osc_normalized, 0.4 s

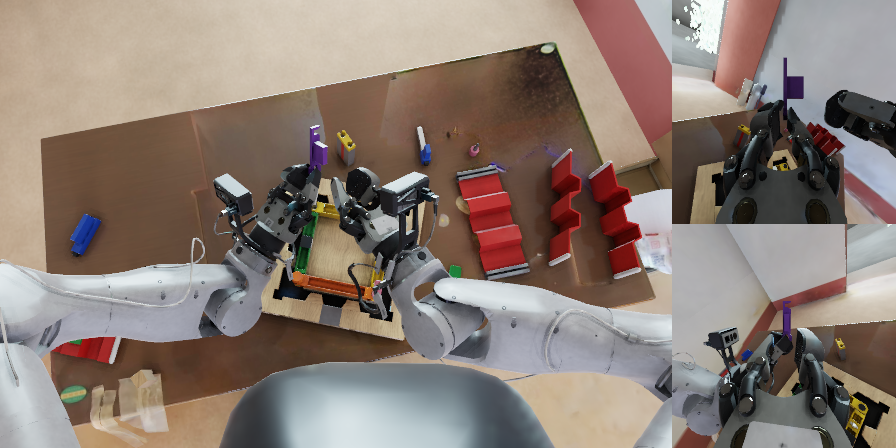R 459 15 318, 81 59 -2, 53 -74 -43, 29. L 487 66 269, 81 -53 25, -58 -67 46, 5. Camera 190 16 1005, 28 1 -96, 4 -100 0

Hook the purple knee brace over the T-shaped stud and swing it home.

[0.065, 0.046, -0.004, 0.006, 0.002, -0.001, 0.50, -0.001, 0.003, -0.004, -0.004, 0.002, 0.003, 1.00]
